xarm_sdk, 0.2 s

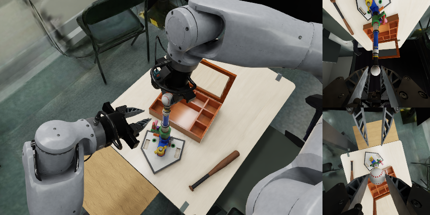R 367 -193 354, 4 20 -98, 100 8 6, 36. L 355 -116 345, 12 -86 -50, 99 15 -1, 31. Camera 91 -19 902, 41 -23 -88, -48 -88 0
right.set_servo_cartesian([366.6, -192.7, 353.8, 176.7, -11.4, 95.3])
right.set_gripper_position(390)
left.set_servo_cartesian([354.7, -115.7, 345.4, -179.3, 60.3, 99.0])
left.set_gripper_position(338)

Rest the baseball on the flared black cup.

right.set_servo_cartesian([366.6, -191.7, 353.0, 177.1, -11.5, 95.4])
right.set_gripper_position(534)
left.set_servo_cartesian([354.6, -115.7, 345.3, -179.3, 60.3, 99.1])
left.set_gripper_position(349)
